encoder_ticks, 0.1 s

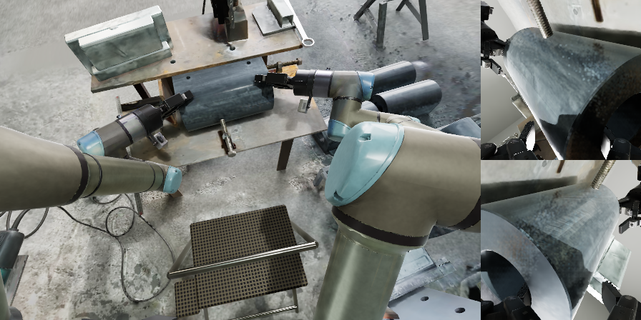R joints 81 -38 82 -156 -13 -15, 786 -33 142, 23 95 -19, -56 29 78, 77. L joints 80 -45 112 -232 -116 -48, 702 195 139, 78 -58 -25, 18 58 -80, 71. Camera 206 -56 730, 44 9 -89, 9 -99 -5
2968,1616,2977,276,1905,1880,77,2957,1539,3322,-593,730,1503,71

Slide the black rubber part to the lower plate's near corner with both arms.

2966,1615,2978,275,1907,1879,77,2956,1540,3320,-593,731,1503,70
